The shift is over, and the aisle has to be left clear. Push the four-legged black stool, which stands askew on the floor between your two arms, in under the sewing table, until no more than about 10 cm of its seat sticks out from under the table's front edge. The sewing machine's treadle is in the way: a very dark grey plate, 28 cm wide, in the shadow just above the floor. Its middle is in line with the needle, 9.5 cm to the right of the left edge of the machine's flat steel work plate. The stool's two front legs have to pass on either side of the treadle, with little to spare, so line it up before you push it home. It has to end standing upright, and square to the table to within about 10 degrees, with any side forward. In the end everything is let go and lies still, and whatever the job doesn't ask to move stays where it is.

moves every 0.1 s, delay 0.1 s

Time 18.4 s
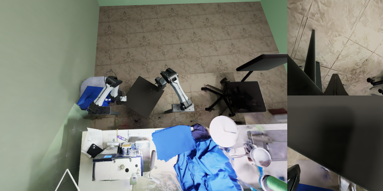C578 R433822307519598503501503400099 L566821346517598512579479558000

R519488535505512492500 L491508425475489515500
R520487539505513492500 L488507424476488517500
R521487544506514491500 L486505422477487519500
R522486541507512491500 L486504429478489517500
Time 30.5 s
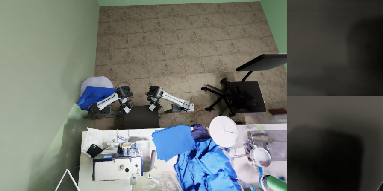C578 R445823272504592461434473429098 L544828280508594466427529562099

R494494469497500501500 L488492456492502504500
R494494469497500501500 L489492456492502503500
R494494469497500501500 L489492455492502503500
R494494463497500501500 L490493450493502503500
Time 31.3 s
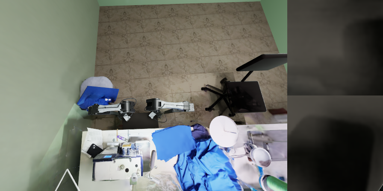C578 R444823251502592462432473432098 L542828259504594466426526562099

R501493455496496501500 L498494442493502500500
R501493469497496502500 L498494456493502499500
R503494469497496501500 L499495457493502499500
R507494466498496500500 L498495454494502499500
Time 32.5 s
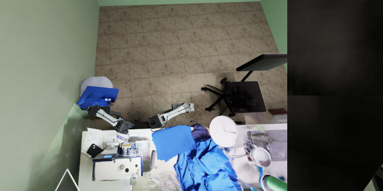C578 R440823226497591459437467430098 L545827234505593464429529564099

R506456544500503494500 L497459535496496503500
R512441539499505492500 L490442531497495505500
R519435534499506489500 L481436526496494508500
R519454522499507488500 L480455513497494509500
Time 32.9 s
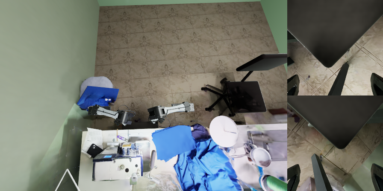C578 R438808241496591458441464428098 L548812248508592462432533565099

R516475513500507489500 L483477503497494508500
R509491507501506493500 L492493498498495505500
R506492507502504495500 L496495497499497503500
R508493507502502495500 L495495497499498502500
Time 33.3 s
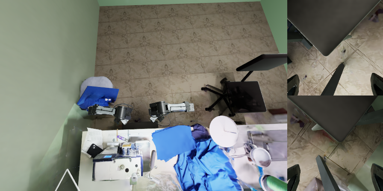C578 R440803242498590457436465431098 L545807249505592461428531562099

R509493507502501495500 L494496497
R508494506502501495500 L493496497499499503500
R506497505502501497500 L493496498499499503500
R502499504 L495497498
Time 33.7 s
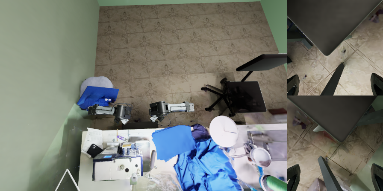C578 R441802243500590457434467432098 L545807249505592460428530562099

R502500503 L497498499
R502500502
hold
hold
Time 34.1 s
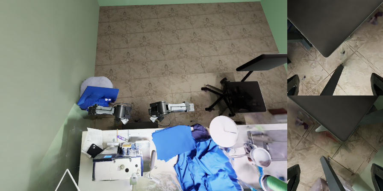C578 R442801244501591458433469432098 L544806249504592460427530561099

hold
hold
hold
hold
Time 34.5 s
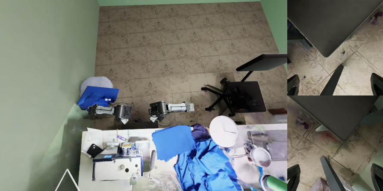C578 R442801244501591458434469432098 L544806249504592460427530561099

hold
hold
hold
hold
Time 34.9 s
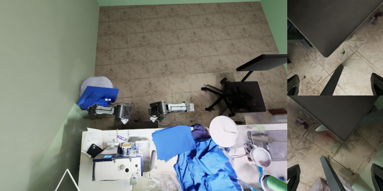C578 R442801244501591458434469432098 L544806249504592460427530561099

hold
hold
hold
hold
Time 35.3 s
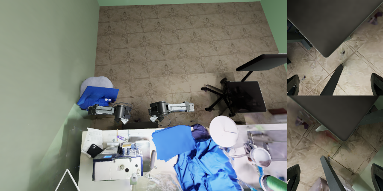C578 R442801244501591458434469432098 L544806249504592460427530561099

done
